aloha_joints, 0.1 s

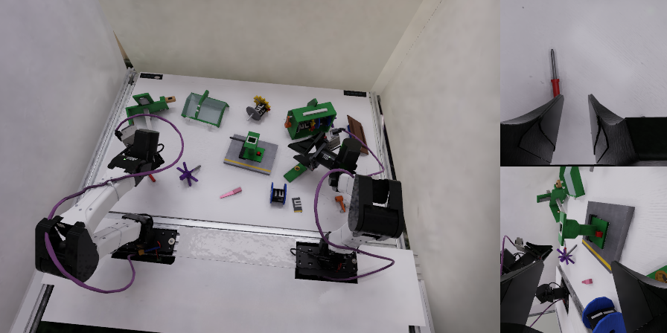R joints -5 91 30 39 -52 56, 343 -178 123, 62 75 -23, 8 -35 -93, 88. L joints -9 58 35 -30 -29 -42, 255 333 100, 59 41 -69, 65 -75 11, 34. Camera -161 -50 922, 47 3 -88, 10 -99 2
[-0.158, 1.015, 0.611, -0.523, -0.510, -0.727, 0.39, -0.084, 1.584, 0.528, 0.678, -0.913, 0.980, 1.00]

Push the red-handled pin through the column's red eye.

[-0.131, 1.066, 0.575, -0.563, -0.511, -0.738, 0.39, -0.084, 1.584, 0.528, 0.678, -0.913, 0.980, 1.00]
